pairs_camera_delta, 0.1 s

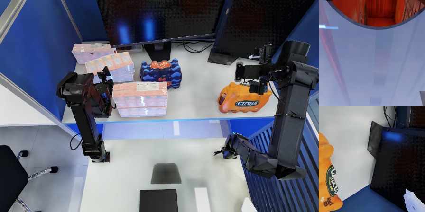R 365 -143 670, -3 -27 96, -3 -96 -28, 88. L -275 -178 916, -10 -85 52, -1 -52 -85, 70. Camera 828, 1 -47 -88

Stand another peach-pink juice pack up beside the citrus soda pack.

R: position x=+0 y=+0 z=+0 rotation rx=-0.1 ry=+0.0 rz=+0.1 | L: position x=+2 y=-3 z=-4 rotation rx=+0.8 ry=-0.2 rz=+0.5 grip=-19
